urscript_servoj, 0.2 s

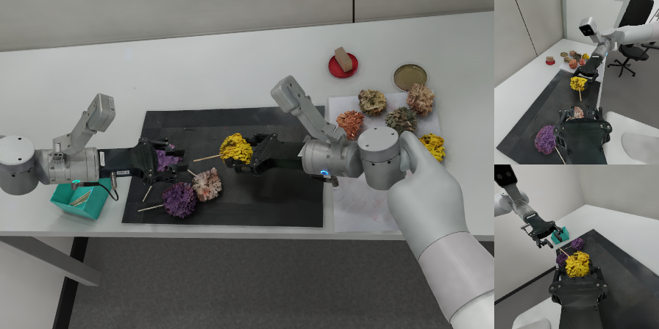R joints 54 35 -68 -62 66 13 49, 540 -7 116, 20 94 -29, 89 -30 -34, 51. L joints -69 53 83 -85 -66 16 -39, 509 97 150, 30 -82 -48, -91 -40 11, 27. Camera 155 -205 853, 43 22 -88, 10 -98 -19
servoj([0.9391, 0.6113, -1.1846, -1.0781, 1.1547, 0.2209, 0.8554]) # right
rq_move(71) # right
servoj([-1.1975, 0.9216, 1.4448, -1.4835, -1.1452, 0.2740, -0.6725]) # left
rq_move(156) # left

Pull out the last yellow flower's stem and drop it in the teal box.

rq_move(221) # right
servoj([-1.1982, 0.8944, 1.4483, -1.4897, -1.1448, 0.3021, -0.6318]) # left
rq_move(155) # left
